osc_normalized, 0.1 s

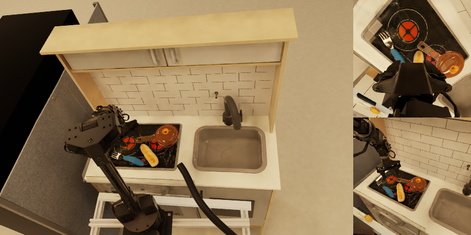R 256 104 103, 8 0 -100, 72 -69 6, 47. Camera -202 -249 856, 57 21 -79, 12 -98 -18

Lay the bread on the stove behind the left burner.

[0.000, -0.049, -0.061, 0.004, 0.028, -0.043, -0.68]
